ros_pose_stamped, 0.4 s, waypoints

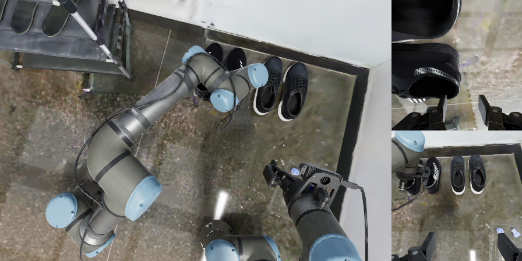R 368 -370 435, 48 0 -88, -2 -100 -2, 87. L 603 -70 129, -7 51 -86, -100 -3 7, 50. Camera 336 -112 1079, 9 3 -100, 27 -96 0
right_pose: {position: {x: 0.3676, y: -0.3698, z: 0.4348}, orientation: {x: -0.969, y: 0.013, z: -0.248, w: 0.005}}
right_gripper: {position: 0.0873}
left_pose: {position: {x: 0.6027, y: -0.0698, z: 0.1293}, orientation: {x: -0.684, y: 0.678, z: 0.215, w: 0.162}}
left_gripper: {position: 0.0504}

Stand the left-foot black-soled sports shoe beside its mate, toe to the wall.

right_pose: {position: {x: 0.3676, y: -0.3699, z: 0.4346}, orientation: {x: -0.969, y: 0.013, z: -0.248, w: 0.004}}
right_gripper: {position: 0.0876}
left_pose: {position: {x: 0.5840, y: -0.0646, z: 0.1516}, orientation: {x: -0.684, y: 0.678, z: 0.214, w: 0.162}}
left_gripper: {position: 0.0500}
